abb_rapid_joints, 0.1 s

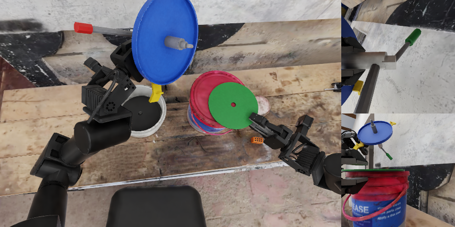R joints 136 -74 -102 -115 -151 31 44, 361 -319 203, 63 77 0, 0 0 -100, 25. L joints -40 18 -35 -135 140 -46 46, 514 6 418, 80 -60 4, 25 40 88, 30. Camera 151 -4 865, 33 -6 -94, -2 -100 5
T_ROB_R: MoveAbsJ [135.9,-73.6,-101.8,-115.2,-151.2,31.3,43.8], vmax, fine, tool0;
T_ROB_R: g_MoveTo 25.1;
T_ROB_L: MoveAbsJ [-40.3,17.6,-34.8,-134.8,139.6,-46.0,46.0], vmax, fine, tool0;
T_ROB_L: g_MoveTo 30.0;

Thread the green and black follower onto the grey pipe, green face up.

T_ROB_R: MoveAbsJ [135.7,-73.8,-102.0,-115.0,-151.3,31.4,43.8], vmax, fine, tool0;
T_ROB_R: g_MoveTo 24.4;
T_ROB_L: g_MoveTo 0.0;
